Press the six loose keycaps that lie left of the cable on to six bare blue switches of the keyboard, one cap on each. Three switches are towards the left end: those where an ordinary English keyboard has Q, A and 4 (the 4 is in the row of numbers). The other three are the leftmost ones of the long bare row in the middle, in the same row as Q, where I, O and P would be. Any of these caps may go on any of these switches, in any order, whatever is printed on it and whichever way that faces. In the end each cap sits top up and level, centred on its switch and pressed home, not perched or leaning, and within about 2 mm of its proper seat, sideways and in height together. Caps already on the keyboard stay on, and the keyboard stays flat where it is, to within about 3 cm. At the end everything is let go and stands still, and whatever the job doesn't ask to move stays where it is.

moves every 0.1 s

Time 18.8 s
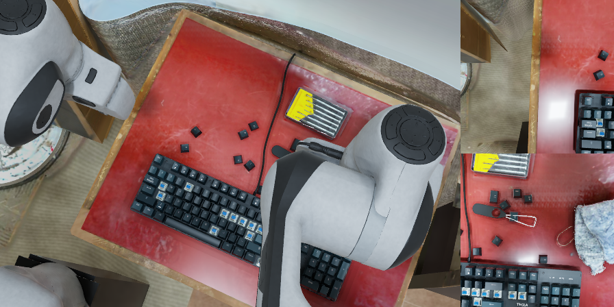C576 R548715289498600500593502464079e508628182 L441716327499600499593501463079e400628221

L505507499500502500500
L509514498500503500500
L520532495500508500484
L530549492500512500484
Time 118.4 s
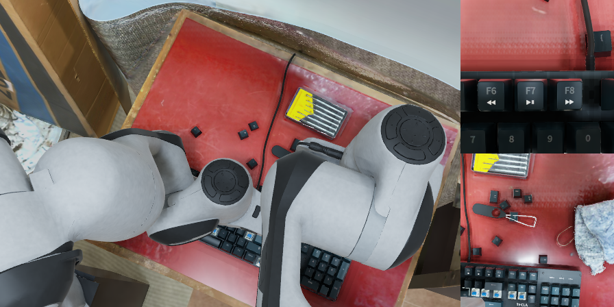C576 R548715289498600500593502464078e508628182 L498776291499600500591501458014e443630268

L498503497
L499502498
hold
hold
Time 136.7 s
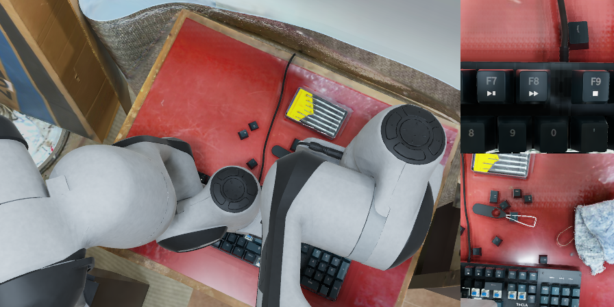C576 R548715289498600500593502464078e508628182 L501778288499600500591500459014e446632267

L500506500
L501506500
L501505501
L501506501
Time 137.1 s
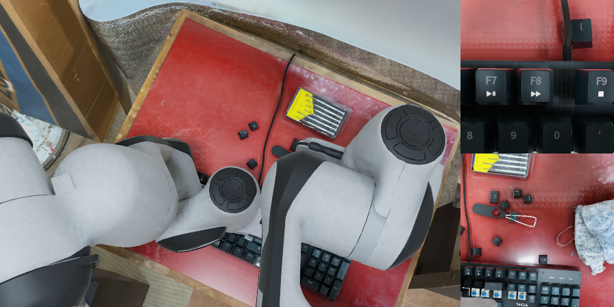C576 R548715289498600500593502464078e508628182 L501779288500600500591500459014e447632268

L501506500
L501506500
L501506500
L501506500
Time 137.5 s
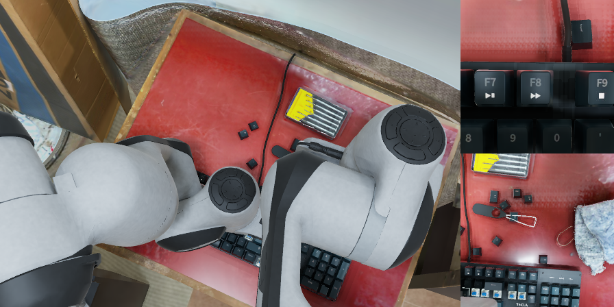C576 R548715289498600500593502464078e508628182 L501779288500600500591500459014e447632268

L501506500
L501506500
L500506500
L500505500
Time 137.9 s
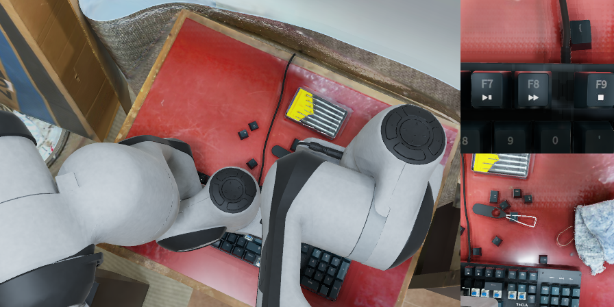C576 R548715289498600500593502464078e508628182 L502779288500600500591500459014e447633268

L500505499
L500503499
L500503499
L500503499
L500503499
L500503499
L500503499
L500503499
L500503499
L500503499
L500503499
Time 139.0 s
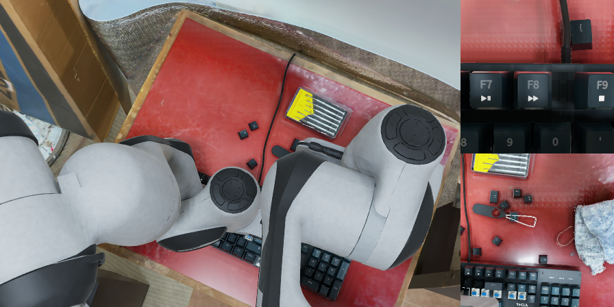C576 R548715289498600500593502464078e508628182 L502780288500600500591500459014e448633268

L500503499500500500514
L500503499
L500503499
L501503498500500500496
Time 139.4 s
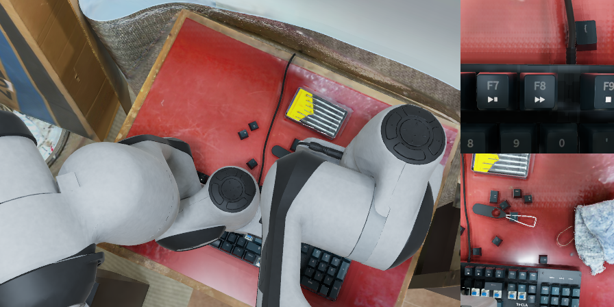C576 R548715289498600500593502464078e508628182 L501780289500600500591500459022e448633268

L502503498500500500495
L502503498500500500495
L499504499
L499504499
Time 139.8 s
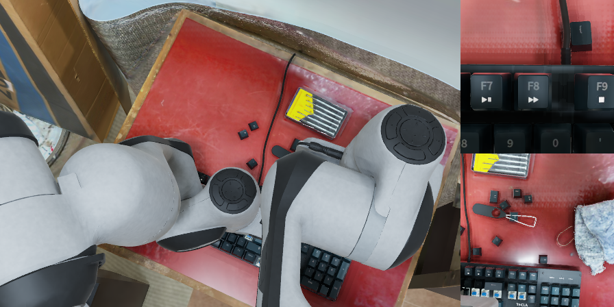C576 R548715289498600500593502464078e508628182 L502780289500600501591500459014e448633268

L499503499
L499502499
L500500499
L499499498499500501506
L499498498499500501506
L499493497499500501506
L498488496499500501505
L499480502499500501506
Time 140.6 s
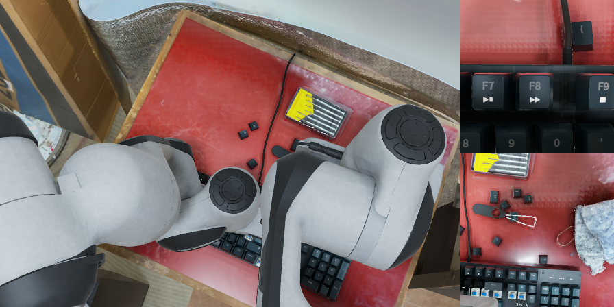C576 R548715289498600500593502464078e508628182 L501780289500600500591500459016e447633268

L499472508499500501505
L500471530499507500506
L502470552500514499505
L502476570500525499507
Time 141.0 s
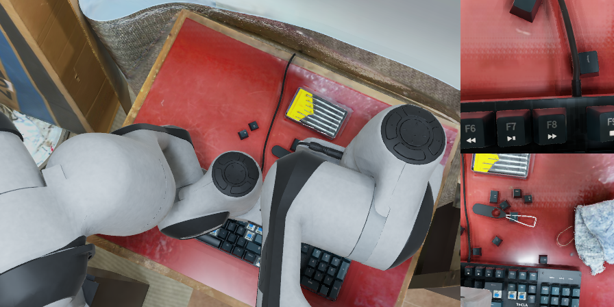C576 R548715289498600500593502464078e508628182 L501776297499600500588501452021e445632270

L503484579499533499505
L504492574499540499505
L507499567499544499500
L509504553498541500500
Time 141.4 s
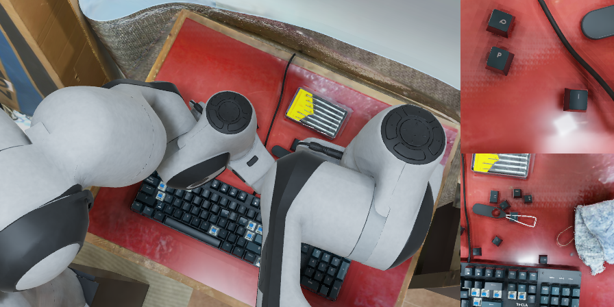C576 R548715289498600500593502464078e508628182 L500775319499600501563501423024e443634278

L510505543498537500500
L511502532499526500500
L510497524499517499500
L509493515500509499500
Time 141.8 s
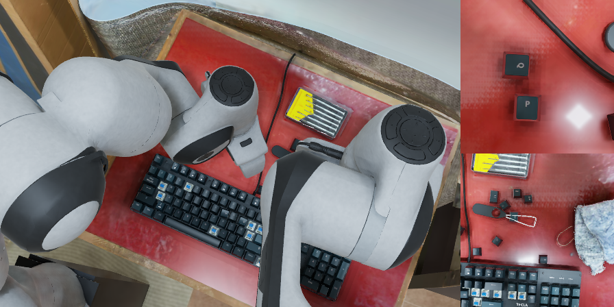C576 R548715289498600500593502464078e508628182 L501779329499600500543501410024e445638286

L507489508500506500500
L506487504500504500500
L505487502500503500500
L505487502500503499500
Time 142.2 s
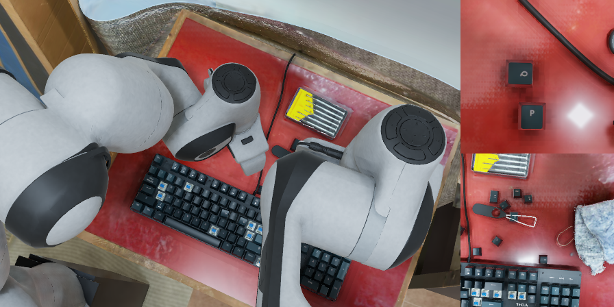C576 R548715289498600500593502464078e508628182 L502779330499600500541501409024e445639287

L504487502
L503487502
L501489502
L499491501
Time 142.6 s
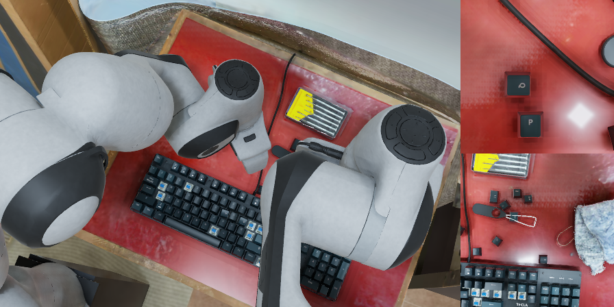C576 R548715289498600500593502464078e508628182 L504777331500600500539500408024e444639287

L498493500
L498497498
L498499497
L498501496
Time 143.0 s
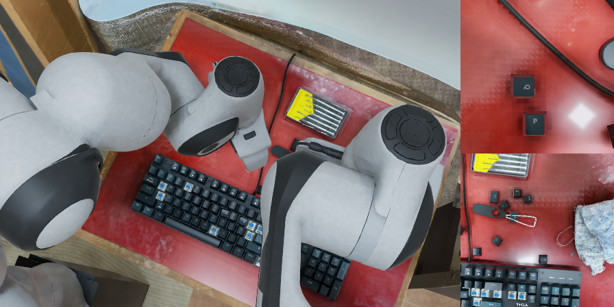C576 R548715289498600500593502464078e508628182 L504775331500600501538501408024e443638286

L498502496
L498501497
hold
hold
